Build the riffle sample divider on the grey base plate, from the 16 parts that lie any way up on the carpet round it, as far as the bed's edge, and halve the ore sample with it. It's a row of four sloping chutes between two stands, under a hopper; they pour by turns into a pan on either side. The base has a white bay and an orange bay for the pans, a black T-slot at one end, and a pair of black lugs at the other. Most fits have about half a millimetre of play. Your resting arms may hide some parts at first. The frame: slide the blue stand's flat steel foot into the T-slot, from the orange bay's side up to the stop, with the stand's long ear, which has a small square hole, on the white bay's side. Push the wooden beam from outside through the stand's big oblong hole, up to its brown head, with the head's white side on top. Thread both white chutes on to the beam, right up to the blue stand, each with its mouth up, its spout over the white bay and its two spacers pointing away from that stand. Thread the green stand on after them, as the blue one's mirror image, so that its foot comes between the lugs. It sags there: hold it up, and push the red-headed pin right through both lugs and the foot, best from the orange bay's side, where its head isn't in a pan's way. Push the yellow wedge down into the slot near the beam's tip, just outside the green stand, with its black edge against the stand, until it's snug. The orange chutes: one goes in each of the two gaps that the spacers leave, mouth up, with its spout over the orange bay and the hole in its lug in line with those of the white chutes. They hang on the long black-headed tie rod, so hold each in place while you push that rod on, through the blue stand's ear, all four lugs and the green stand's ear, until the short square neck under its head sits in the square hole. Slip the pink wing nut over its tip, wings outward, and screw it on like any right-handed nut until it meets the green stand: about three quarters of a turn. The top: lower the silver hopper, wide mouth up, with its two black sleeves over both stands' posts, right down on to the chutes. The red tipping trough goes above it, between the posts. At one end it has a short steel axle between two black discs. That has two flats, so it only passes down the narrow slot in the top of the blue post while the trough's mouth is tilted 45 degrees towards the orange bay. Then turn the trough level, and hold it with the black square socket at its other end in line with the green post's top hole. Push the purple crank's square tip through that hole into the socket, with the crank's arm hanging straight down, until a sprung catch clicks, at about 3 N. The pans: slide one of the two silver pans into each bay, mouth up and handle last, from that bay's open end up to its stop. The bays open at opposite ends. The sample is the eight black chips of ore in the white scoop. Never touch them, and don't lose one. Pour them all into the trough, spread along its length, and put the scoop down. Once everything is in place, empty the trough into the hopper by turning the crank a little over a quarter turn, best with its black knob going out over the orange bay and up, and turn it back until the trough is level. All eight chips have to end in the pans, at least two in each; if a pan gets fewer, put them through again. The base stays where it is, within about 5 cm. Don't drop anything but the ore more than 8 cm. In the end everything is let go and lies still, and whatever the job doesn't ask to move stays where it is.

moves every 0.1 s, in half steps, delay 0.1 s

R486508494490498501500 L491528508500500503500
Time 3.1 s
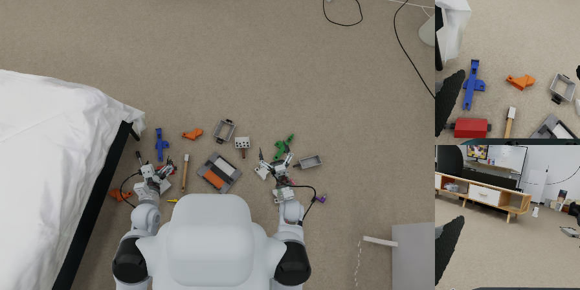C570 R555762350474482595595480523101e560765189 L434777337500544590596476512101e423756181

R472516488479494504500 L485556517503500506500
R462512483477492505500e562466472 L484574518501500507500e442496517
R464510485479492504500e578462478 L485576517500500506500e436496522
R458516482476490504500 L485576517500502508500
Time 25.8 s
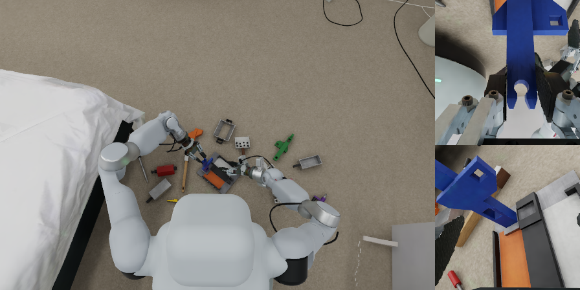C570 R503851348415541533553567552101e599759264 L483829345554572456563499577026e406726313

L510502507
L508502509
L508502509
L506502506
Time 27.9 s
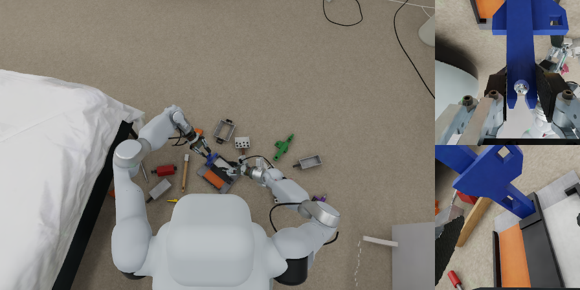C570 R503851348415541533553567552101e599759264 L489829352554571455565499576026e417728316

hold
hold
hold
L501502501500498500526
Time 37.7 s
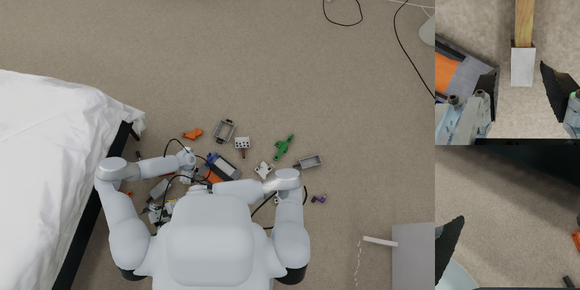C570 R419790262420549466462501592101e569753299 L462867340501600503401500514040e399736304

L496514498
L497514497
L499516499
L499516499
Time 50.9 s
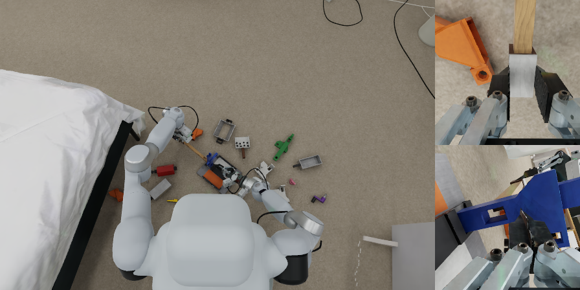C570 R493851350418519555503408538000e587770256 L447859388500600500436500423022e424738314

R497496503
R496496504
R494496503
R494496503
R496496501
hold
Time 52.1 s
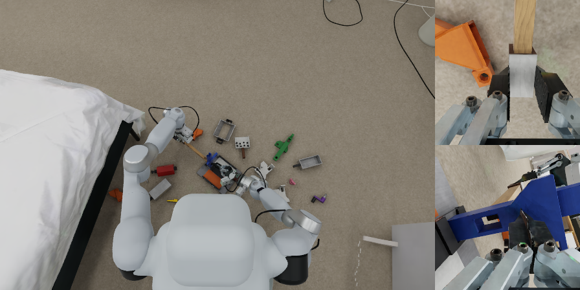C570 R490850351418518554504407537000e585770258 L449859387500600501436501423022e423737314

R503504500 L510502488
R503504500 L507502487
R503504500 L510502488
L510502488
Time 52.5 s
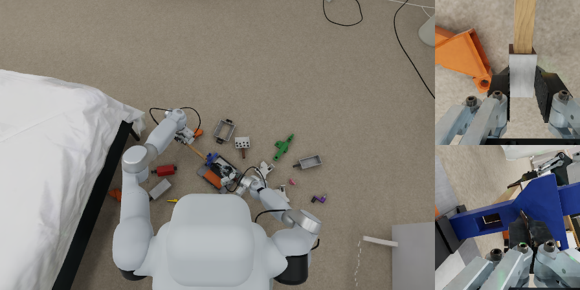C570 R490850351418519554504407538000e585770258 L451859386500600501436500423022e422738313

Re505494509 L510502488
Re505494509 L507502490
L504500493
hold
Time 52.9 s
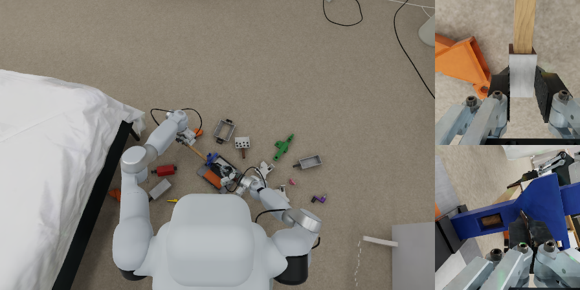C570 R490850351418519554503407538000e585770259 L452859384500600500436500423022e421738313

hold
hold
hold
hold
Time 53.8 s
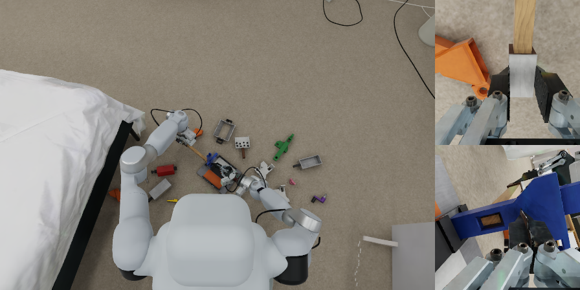C570 R490850351418519554504407538000e586770259 L453859383500600500436500423022e420738313

L525502482
L529500478
L530500477
L523500484
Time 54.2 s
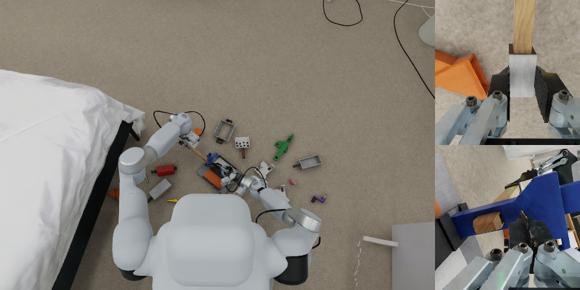C570 R491850351418519554503407538000e586770259 L457859379500600500436500423022e419738312

L519500488
L514500489
L517500489
L514500489
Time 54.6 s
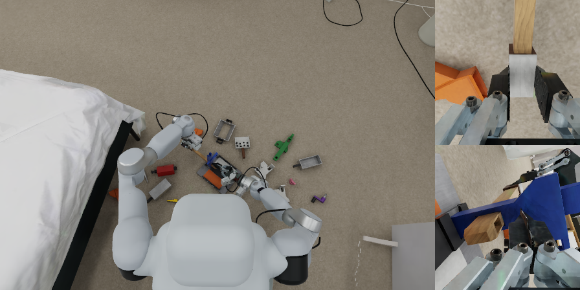C570 R491850351418519554504407538000e586769259 L461859377500600500436500423022e418739312

L510500493
Re504496510 L510500493
Re504494510 L512500492
L513500490
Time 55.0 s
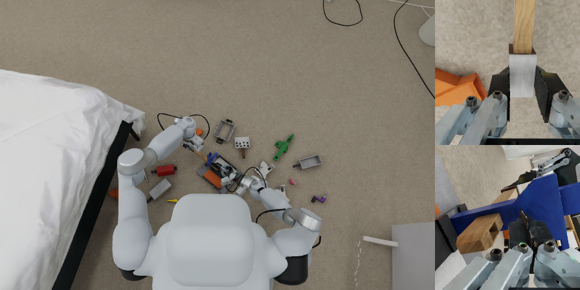C570 R491850351418519554504407538000e586769260 L462859375500600500436500423022e418739311

L510500493
L506500497
hold
hold
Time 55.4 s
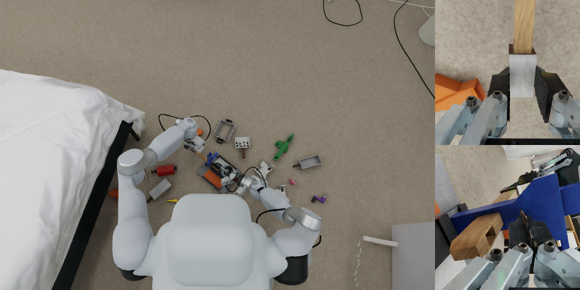C570 R491850351418519554504407538000e586769260 L463859374500600500436500423022e418739311

hold
hold
hold
L500500500500500500526
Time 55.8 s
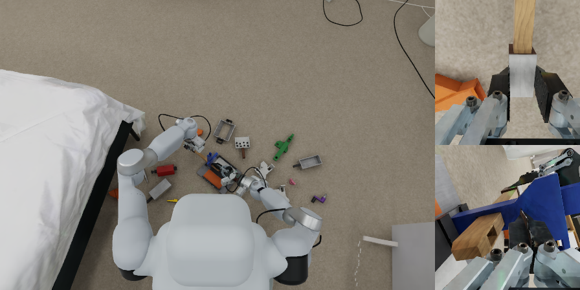C570 R491850351418519554504407538000e586769260 L463859374500600500436500423022e418739311

L500500500500500500526
L500500500500500500520
L499500501500500500506
hold
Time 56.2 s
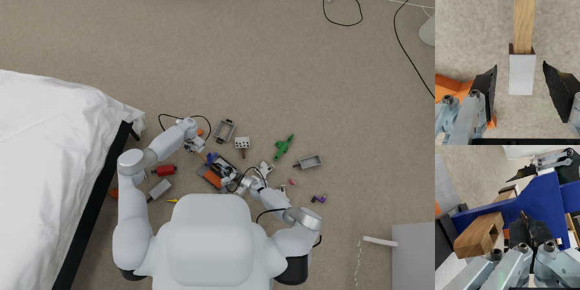C570 R491850351418519554504407538000e586769260 L464859374500600500436500423046e417738311

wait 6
L501474499
L501446499
L503428503500496489460
L508426503499490479460
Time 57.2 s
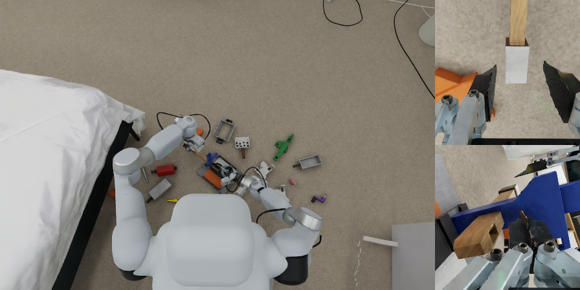C570 R491850351418519554504407538000e586769260 L464851374503600500437502422035e412736310

L496448507498486472465
L494466511498486469484
L477488516498484469500
L468500522498484469500
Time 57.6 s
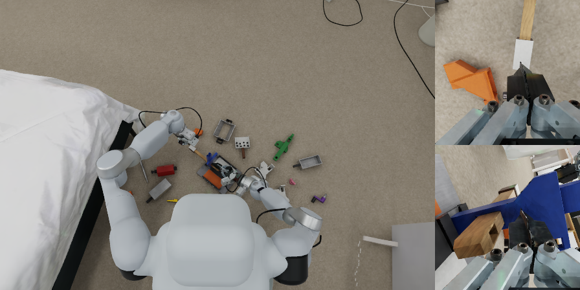C570 R491850351418519554504407538000e586769260 L463843376525597499446513417000e402734307

L463528522497482470500
L470546518498482472500
L479538507498488483500
L487534501497492491500
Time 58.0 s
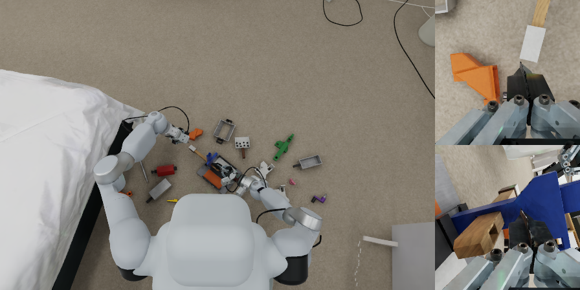C570 R491850351418519554504407538000e586769260 L457849379542591501458520412000e401738303

L501530504499494490500
L499536499497494491500
L493532498500494494500
L496522501500496494500
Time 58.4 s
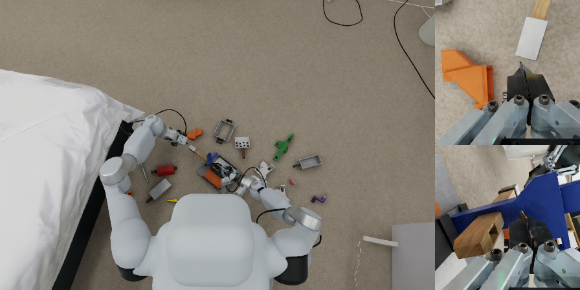C570 R491850351418519554504407538000e586769260 L458855380548588503463523410000e404742303

L497518497
L497516500499496496500
L497516500
L497518500500496497500
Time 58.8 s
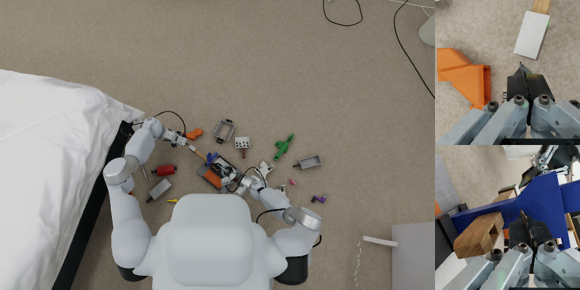C570 R491850351418519554504407538000e586769260 L457858380551586503464524410000e407744303

L499514501
L499510499
L497504500
L499500499
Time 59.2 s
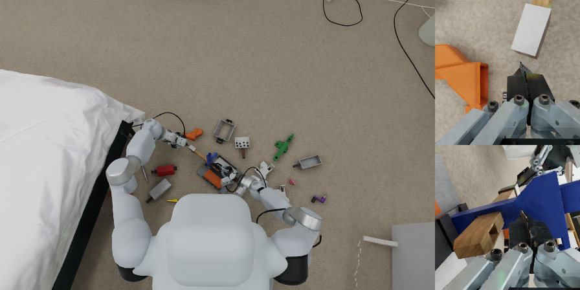C570 R491850351418519554504407538000e586769260 L457860380551586503465524409000e408745303

hold
L507502493
L516502488
L525500479
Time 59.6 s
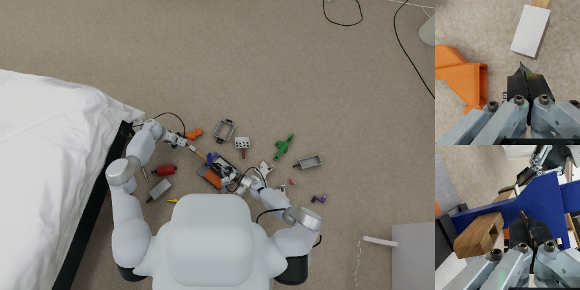C570 R491850351418519554504407538000e586769260 L458860379551586504466524409000e407745302

L529496475
L535496470
L546498464
L552498462497504494500
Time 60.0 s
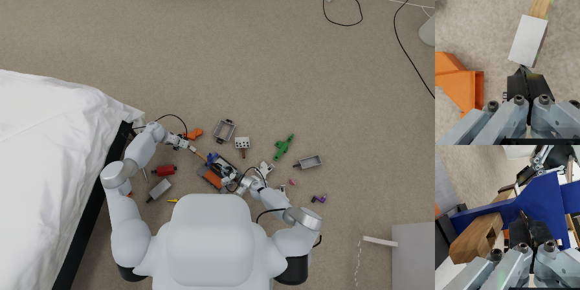C570 R491851351418519554503407538000e586769260 L460859377549587506468525409000e403745299

R496498501 L558496456497506494500
R496498501 L549496462
R496498501 L552496459
R496498501 L540496467
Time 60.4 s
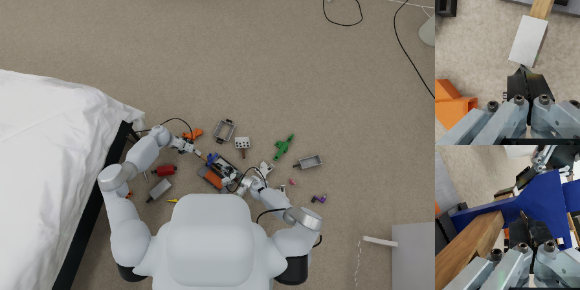C570 R491851351418519554503407538000e587769260 L470859370551586504466524409000e401746297

L533498468
L526500475
R497498500 L530500471
R497498500 L535500467
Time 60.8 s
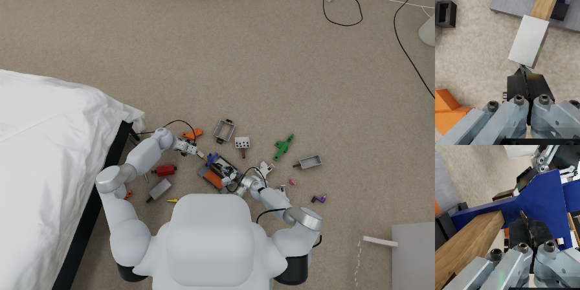C570 R491851351418519554503407538000e587769260 L472858369551586506467525409000e399746296

R496498501 L536500463
R496498501 L531502468
R496498501 L533502466496504496500
R496498501 L538502461496504496500
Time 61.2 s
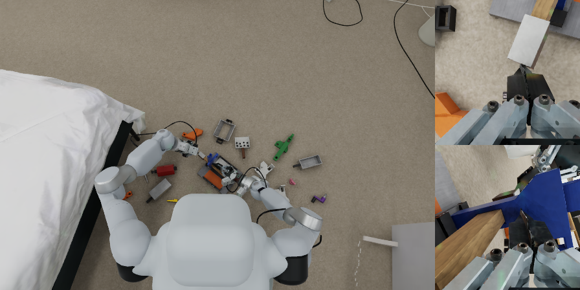C570 R492851351418519554503408538000e587769260 L473858368550586507468525409000e398746295

R496496501 L538502461496506496500
R494496500 L542500460496508496500
R494496500 L545500457494508494500
R494496500 L545500457494508494500
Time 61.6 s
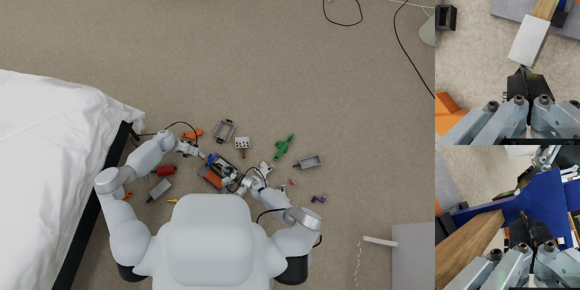C570 R492851351418520554503408538000e587769260 L473858367549587508469526409000e397746294

R493496501 L542502457494508494500
R493496501 L542502457494508494500
R493496501 L542502460494508494500
R493496501 L542502460494508494500
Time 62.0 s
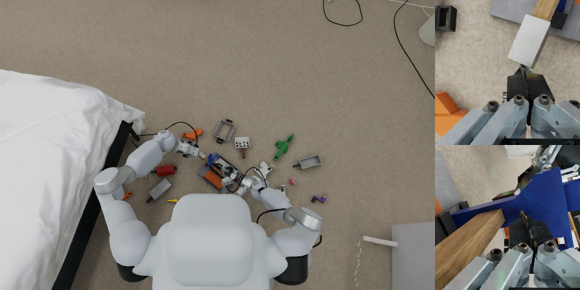C570 R492851351418520554503408538000e587769260 L473858367549587508469526408000e397746294

R493496501 L541502459494508494500
R493496501 L541502459494508494500
R493496501 L542502460494508494500
R493496501 L542502460494508494500
R493496501 L541502459494508494500
R493496501 L541502459494508494500
R493496501 L541502459493510493500
R493496501 L541502459493510493500
R493496501 L500500500500500500500
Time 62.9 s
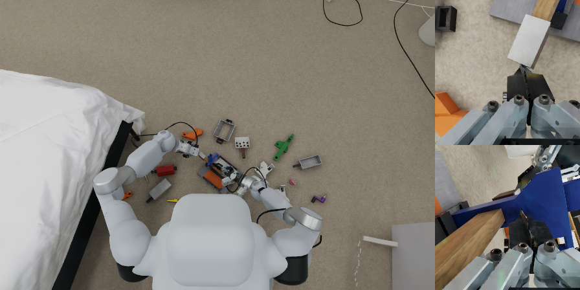C570 R492851351418520554503408538000e587769260 L474858367549587508469526409000e397746294

R493496501
R493496501 L506500494
R494496500 L506500494
R494496500 L506500494
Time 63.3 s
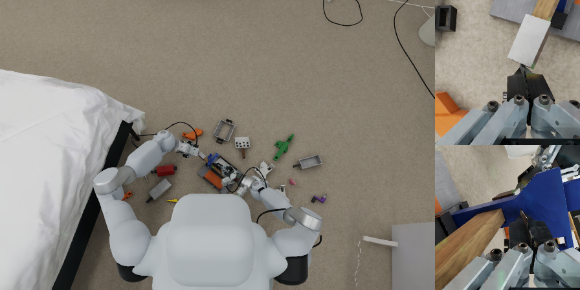C570 R492851351418520554503407538000e587768260 L473858367549587508469526408000e397746294

R499482499 L506500494
R502468496 L506500494
R502460496 L506500494
R500466497
R500482497
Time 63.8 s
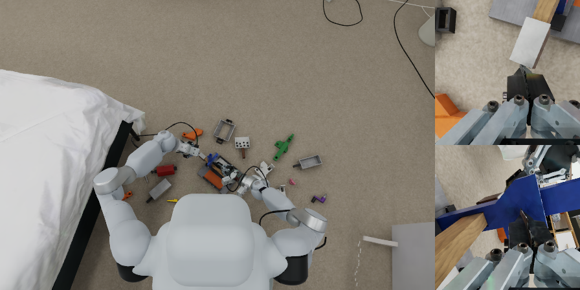C570 R492845351418519554503407538000e591767259 L474858367549587508469526409000e397746294

R500494497
R502502496 L507500493
R503502497 L515500486
R503502497 L520500481
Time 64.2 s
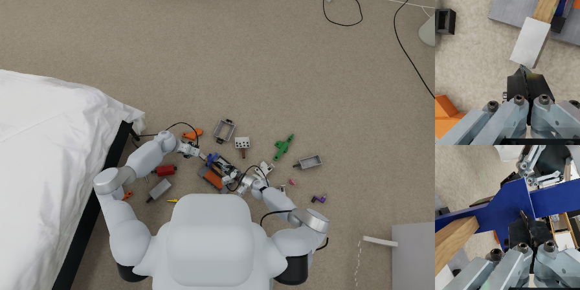C570 R491844351418519554504407537000e592766258 L475858366549587508469526408000e397746294

L523500475
L526502472
L517502481
L506502494
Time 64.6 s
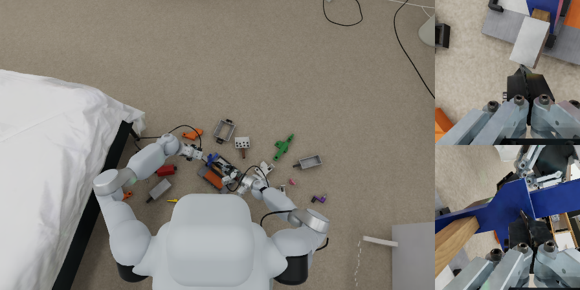C570 R491844351418519554504407538000e592766258 L479858361550586507468526409000e396747293

L504500496
L503502494
L503502494
L506502492
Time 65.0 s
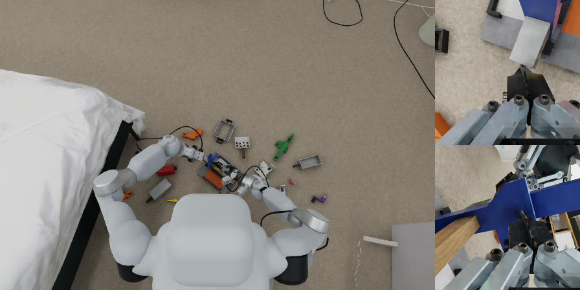C570 R492844351418519554504407538000e592766258 L480858361549587508469526409000e396747292

L504502493
L504502493
L504502493
L504502493
L504502493
L504502493
L503502494
L503502494
L503502494
L503502494
L503500494
L503500494
L504500496
R524494485 L504500496
R550488469500500497500 L504500496
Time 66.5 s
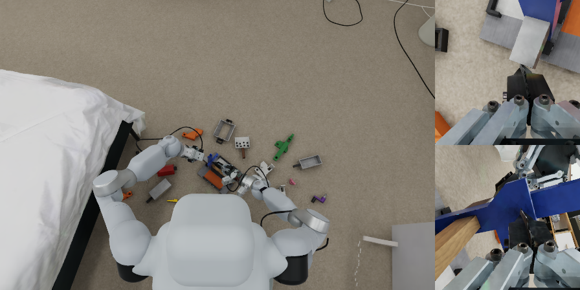C570 R493843350418519554504407537000e594765257 L480858361549587508469526409000e396747292

R545492471 L503500497
R526484487496504484540
R519474493492508472540
R520460495492508469540
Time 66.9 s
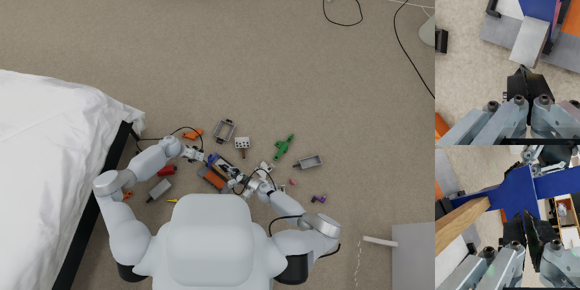C570 R503843347424532556492409541027e603759253 L480858360549587508469526409000e396747292

R513460493491506470540
R514462495491506470540
R521466496492506469540
R530468499495506469534
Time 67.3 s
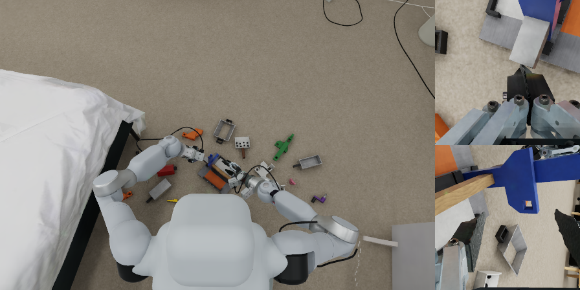C570 R509839345438555557473418550080e612751250 L481858360549587508469526409000e396747292

R537470501495506469521
R550478500492508469510
R557482499492508469500
R564486497494506467500e514480500
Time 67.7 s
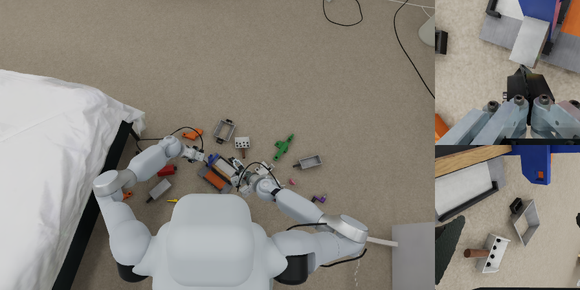C570 R521836345458571556457430557100e617745251 L481858360549587508469526409000e396747292

R564490497492506469500e511484500
R541490500496504482500
R542492501496504482500
R564498500494506473500
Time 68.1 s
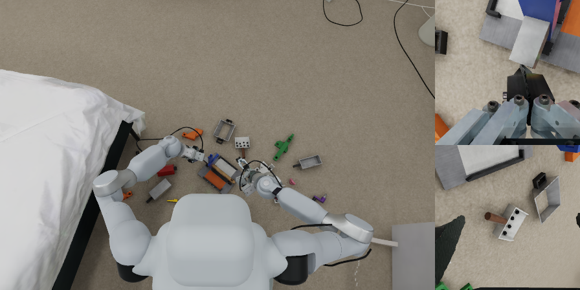C570 R533836343474581553447442562100e619742252 L481858360549587508469526409000e396747292

R544494503498504480500
R540502501496504479500
R554514496491508470500
R552522500491508467500
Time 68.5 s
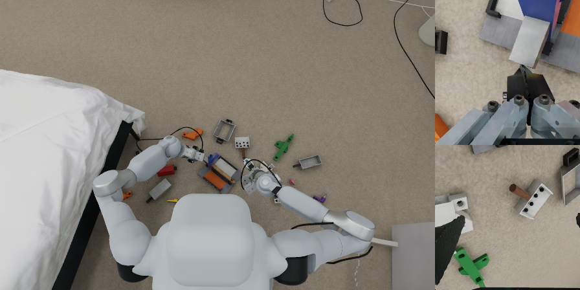C570 R545837343493587550440457567100e618742255 L481858360549587508469526409000e396747292

R548532501492508466500
R541548500491508464500e454550524
R533556499490508466500e444560523
R524562496491508470500
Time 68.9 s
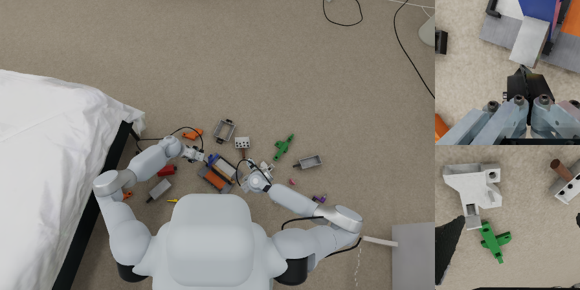C570 R554845343519588544436477573100e611749261 L481858360549587508469526409000e396747292

R520556498492508474500
R516546499493506479500
R510524504497502489500
R510522502499502490500e475522499
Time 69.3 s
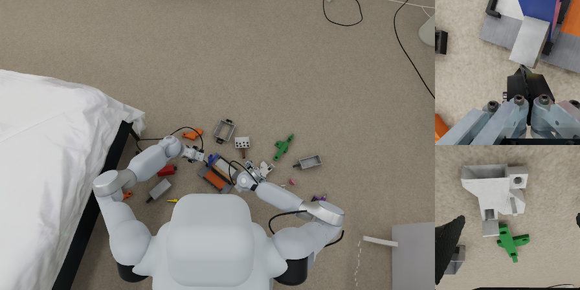C570 R557854342533586539436490576100e601757265 L481858360549587508469526409000e396747292

R511522503497504489500e469526496
R506526494496504490500
R508520500497502491500
R507518499497502491500
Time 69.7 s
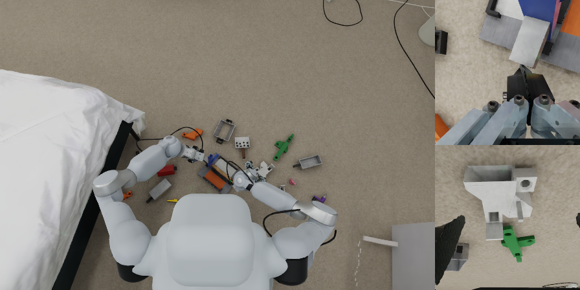C570 R559858342540584537437496578100e597760265 L481858360549587508469526409000e396747292

R507514502497502491500
R506512503499502493500
R506512503499502493500e478518494
R504510502e481518488
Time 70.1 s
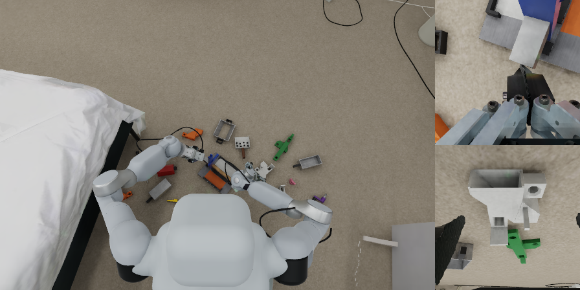C570 R560860342545582536438500578100e594762266 L481858360549587508469526409000e396747292

R502508496
R503502500
hold
hold
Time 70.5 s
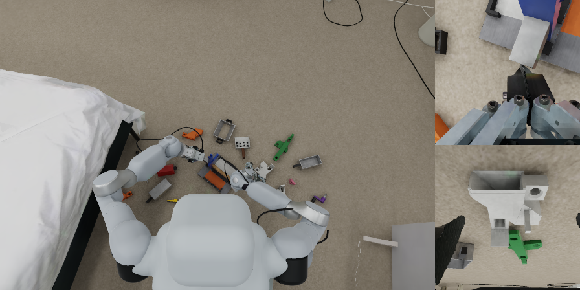C570 R560861342545582535438501579100e591764265 L481858360549587508469526409000e396747292

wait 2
R519514515509498489486
R536524529516498479486
R529524513509498483489
R524522511506500489500e478518485
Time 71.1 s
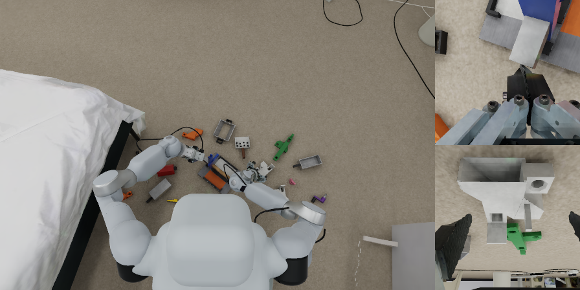C570 R565864345552575541437501578087e588766265 L481858360549587508469526409000e396747292

R525520518506500492500e475520480
R524526508503502494500
R518516505
R513514505
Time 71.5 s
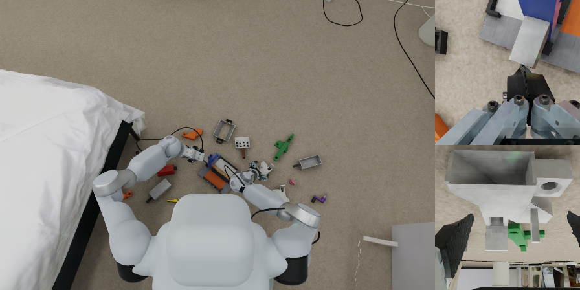C570 R569867349556571544437501578087e585769263 L481858360549587508469526409000e396747292

R510514507e486510485
R513512507e486512483
R510514502
R508508500
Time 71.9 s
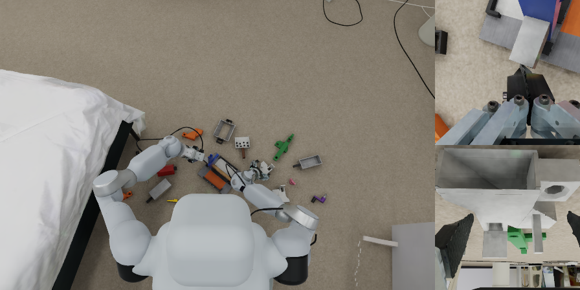C570 R570870351555571544437501578087e583770262 L481858360549587508469526409000e396747292

R507508502
R507510504
R508510503e489508488
R504504502e489508488
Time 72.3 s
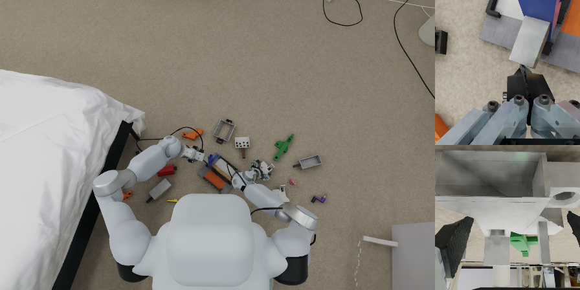C570 R572871352556570544437501578087e582771261 L481858360549587508469526409000e396747292

R502504496
hold
hold
hold
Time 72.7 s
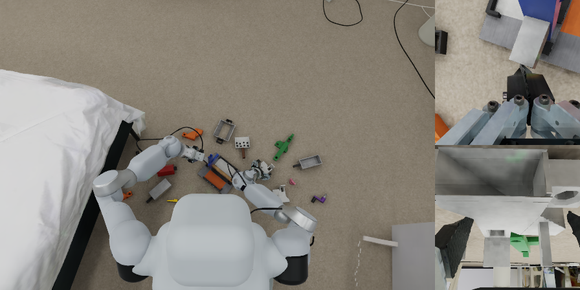C570 R572871351556571544437501578087e581771260 L481858360549587508469526409000e396747292

R499500499501500499469
R499500499501500499469
R499502499500500500478
R500502497500500500488
